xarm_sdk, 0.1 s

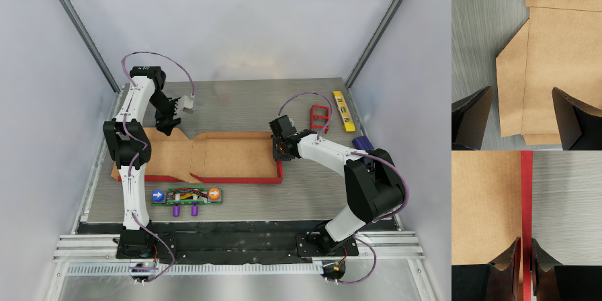R 324 -178 40, 47 -3 -88, -2 -100 2, 8. L 448 255 94, -6 -34 -94, -100 -4 8, 73. Camera -112 24 853, 50 1 -87, -1 -100 -2
right.set_servo_cartesian([324.3, -177.7, 39.9, 178.9, -28.0, -0.9])
right.set_gripper_position(77)
left.set_servo_cartesian([448.1, 254.5, 93.5, 175.2, -19.5, -86.3])
left.set_gripper_position(666)

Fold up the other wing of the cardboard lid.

right.set_servo_cartesian([332.6, -169.8, 43.3, 180.0, -29.1, -1.4])
right.set_gripper_position(0)
left.set_servo_cartesian([462.6, 285.4, 95.8, 179.5, -16.2, -90.1])
left.set_gripper_position(669)
